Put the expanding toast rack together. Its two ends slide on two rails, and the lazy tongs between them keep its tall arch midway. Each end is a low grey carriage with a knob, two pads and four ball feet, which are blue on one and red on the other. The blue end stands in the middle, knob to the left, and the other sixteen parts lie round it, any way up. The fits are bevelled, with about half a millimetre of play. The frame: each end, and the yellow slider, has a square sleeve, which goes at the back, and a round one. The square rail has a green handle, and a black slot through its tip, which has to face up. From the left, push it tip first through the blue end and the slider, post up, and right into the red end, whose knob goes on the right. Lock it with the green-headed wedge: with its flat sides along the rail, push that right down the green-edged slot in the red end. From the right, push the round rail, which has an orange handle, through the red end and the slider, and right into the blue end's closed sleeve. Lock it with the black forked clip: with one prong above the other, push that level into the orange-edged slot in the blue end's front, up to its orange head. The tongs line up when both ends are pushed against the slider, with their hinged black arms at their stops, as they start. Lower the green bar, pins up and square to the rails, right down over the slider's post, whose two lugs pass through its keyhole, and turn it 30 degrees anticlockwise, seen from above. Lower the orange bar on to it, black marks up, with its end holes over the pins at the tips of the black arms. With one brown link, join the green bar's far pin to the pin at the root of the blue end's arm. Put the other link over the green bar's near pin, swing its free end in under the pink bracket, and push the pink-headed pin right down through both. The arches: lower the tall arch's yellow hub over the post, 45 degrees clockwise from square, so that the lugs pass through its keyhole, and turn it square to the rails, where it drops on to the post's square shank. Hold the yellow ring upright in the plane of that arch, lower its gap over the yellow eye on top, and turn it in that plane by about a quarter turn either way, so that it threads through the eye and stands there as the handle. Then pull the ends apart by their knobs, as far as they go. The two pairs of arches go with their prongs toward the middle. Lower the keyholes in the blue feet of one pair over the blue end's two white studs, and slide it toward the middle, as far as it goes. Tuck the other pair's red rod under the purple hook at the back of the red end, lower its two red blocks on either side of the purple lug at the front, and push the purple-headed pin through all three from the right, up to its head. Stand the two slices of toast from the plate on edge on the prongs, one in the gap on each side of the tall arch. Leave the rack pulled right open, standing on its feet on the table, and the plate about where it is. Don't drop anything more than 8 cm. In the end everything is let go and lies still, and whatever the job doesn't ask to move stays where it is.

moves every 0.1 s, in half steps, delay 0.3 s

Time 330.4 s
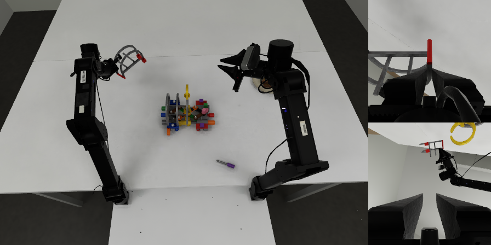C561 R529632381414524545461524411021 L419684425519572566419550469008

L571466487511520483493
L571464485509520482493
L571464481509522484493
L573466478509522484493
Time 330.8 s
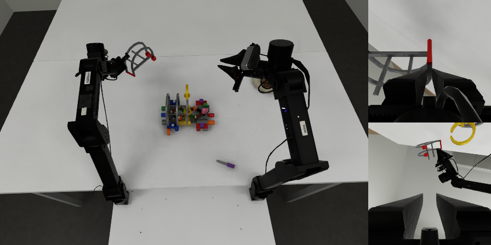C561 R529632381414524545461524411021 L432679423534566567422559480008

L571466473509522482493
L569464473509522482493
L567462471509522482493
L568464469509524482493
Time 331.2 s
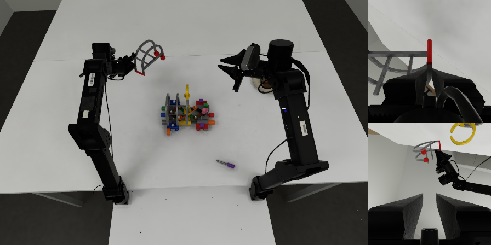C561 R529632381414524545461524411021 L445673419547560564426567492008

L566464465507524482493
L564466463507524484493
L564466459507524484493
L562464457507524484493
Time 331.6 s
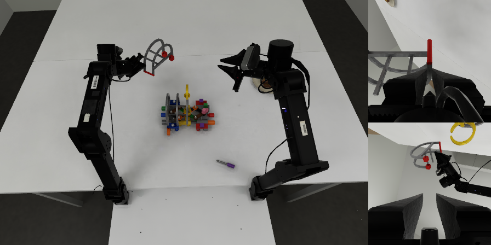C561 R529632381414524545461524411021 L458667413562552559433574506008

L560464453507526482493
L558464451507526482493
L557466449505526484493
L555466447505526484493
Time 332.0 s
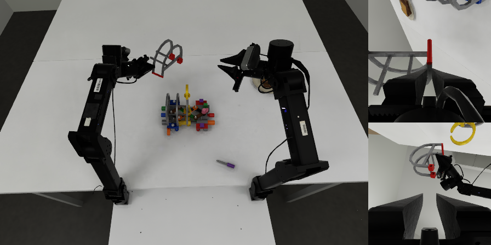C561 R529632381414524545461524411021 L469662405574544551441579517008

L553468444505526484493
L551468442505526484493
L532476461503518488493
R482502507 L526478465502518490493
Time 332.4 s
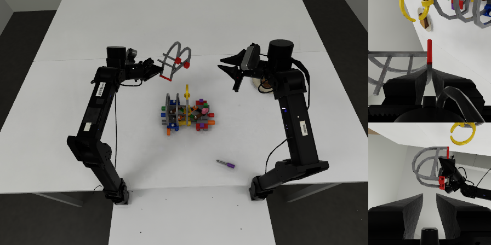C561 R529632381414524545461524411021 L479657396584536541451583527008

R469504513502500500500 L524482465502516492493
R467504516 L528482457502518490493
R481502513 L522484469502514492493
R483502511 L515486475502512492493
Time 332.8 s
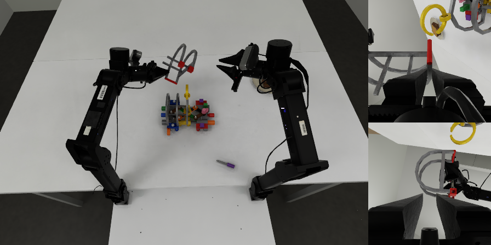C561 R525633382414524544461525411021 L483654390589531533458585532008

R483502511 L513488477500510494493
R483502511 L515486475502512494493
R487502511 L513486477502512494493
R488502509 L511488479502510494493
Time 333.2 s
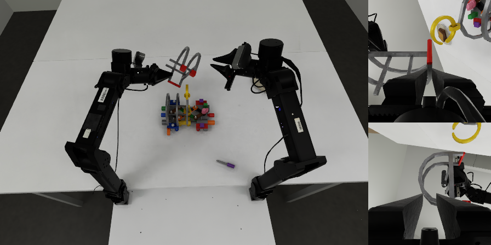C561 R521634384414524545461525411021 L486652386591528529463586534008

R488502509 L511490479500510494493
R488502509 L511490479500510494493
R490502508 L509490480500510496493
R494500506 L507492486502506496493
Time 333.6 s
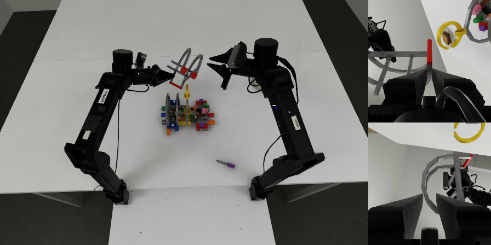C561 R519634386414524545461525411021 L488651383593526525466587536008

R498500504 L505494488502506498493
L502496492
L502496492
L502498492
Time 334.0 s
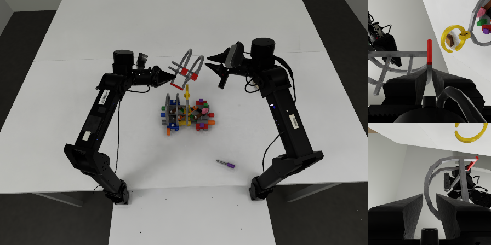C561 R518634386414523545461525411021 L489650382594525524467587537008

L502498494
L502498494
hold
hold
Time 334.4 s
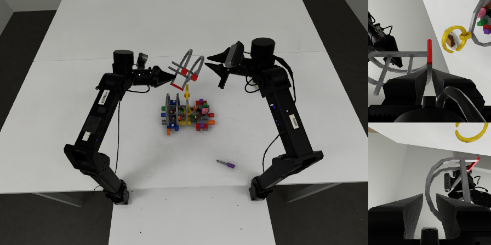C561 R518634386414523545461525411021 L489650382594525522468587538008

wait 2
R490502506
R482504509
R481504511
R488500509
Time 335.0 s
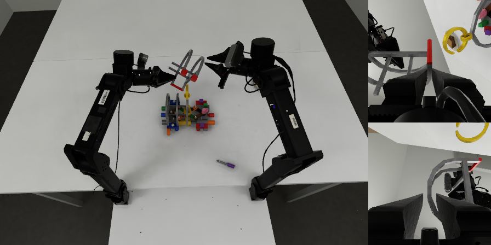C561 R517635387414524545461525411021 L489650381594525522468587538008

R488498507
R488498507
R488500507
R490500506
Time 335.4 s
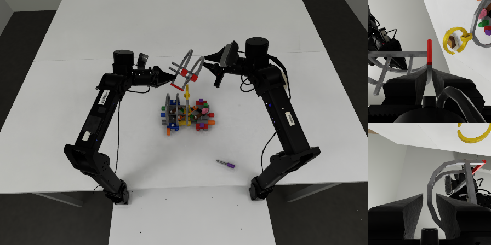C561 R514636389414524545461525411021 L489649381594525522468587538008

R492498504
R496498502
hold
R500496502502500502479
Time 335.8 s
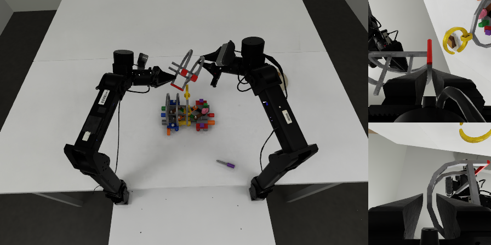C561 R512637390414524545461524411021 L489649381594525522468587538008

R500498500502500502479
R500498500500500500493
R502496500500500500493
R502498500500500500493
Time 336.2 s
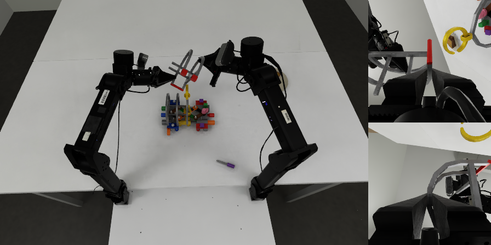C561 R511637390414523545461525411008 L489650381594525522468587538008

hold
hold
hold
hold
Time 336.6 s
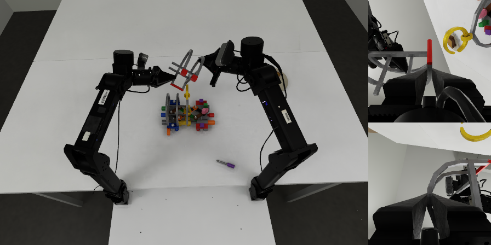C561 R511636390414523545461525411008 L489649381594525522468587538008

L500500500500500500514
L500500500500500500513
L498502502498498500509
L498504506
L498506506
L498506506
L482500499
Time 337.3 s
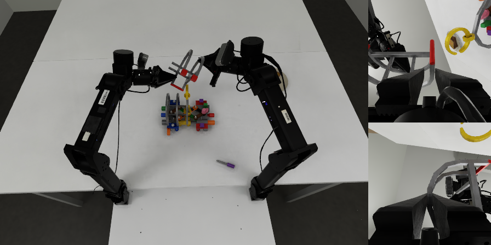C561 R511636390414524545461524411008 L489649381595524521470587539019

L466494494
L456490490
L457488486
R515504489514500495493 L456504490504494508500
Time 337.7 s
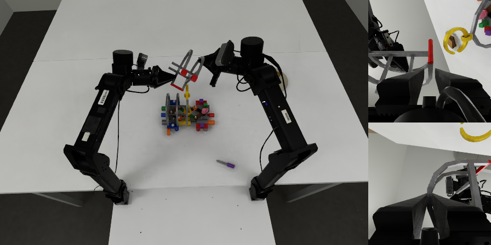C561 R511636390414524545461524411008 L486649381594525522468587537019

R531508479525500489493 L452520496507482514500
R543510470535498484493 L442536499509474522500
R550510468541500482493 L436542503509470526500
R544520468541498480493 L434544501509472528500
